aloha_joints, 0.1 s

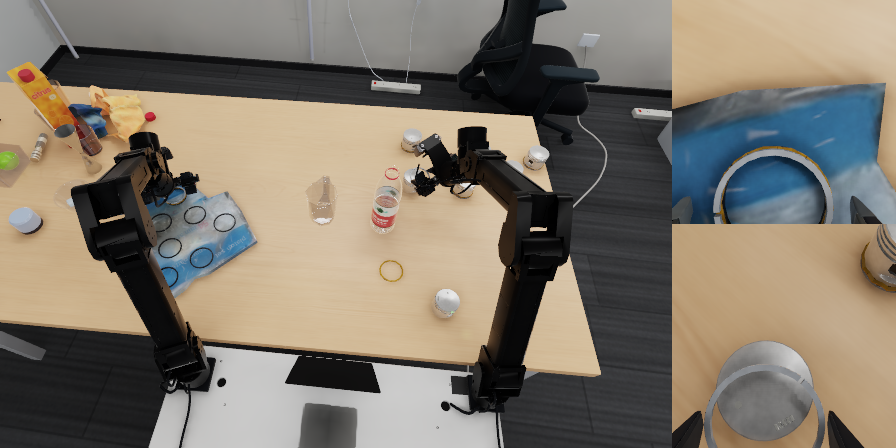R joints 6 119 91 -24 -24 -31, 517 -193 66, 48 46 -75, 68 -73 -1, 57. L joints 22 114 83 -31 1 0, 441 474 30, 39 15 -91, 36 -93 0, 72. Camera -158 1 867, 54 3 -84, 6 -100 1
[0.382, 1.995, 1.445, -0.543, 0.012, -0.005, 0.82, 0.105, 2.073, 1.583, -0.420, -0.413, -0.546, 0.65]

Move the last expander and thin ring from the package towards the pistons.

[0.380, 2.000, 1.431, -0.519, 0.013, -0.003, 0.82, 0.105, 2.082, 1.580, -0.405, -0.419, -0.544, 0.51]
